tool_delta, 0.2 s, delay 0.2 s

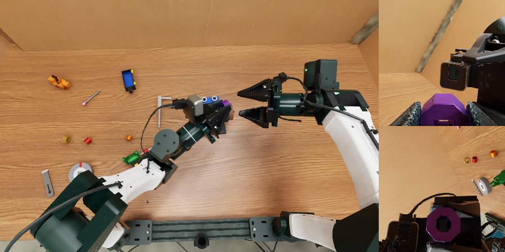R 144 506 262, -94 30 17, 22 89 -39, 59. L 94 516 258, 77 -19 60, 46 -49 -74, 28. Camera 785, 1 93 37, 100 -1 0

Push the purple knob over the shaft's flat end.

R496501521500499506500 L500500500500500500472
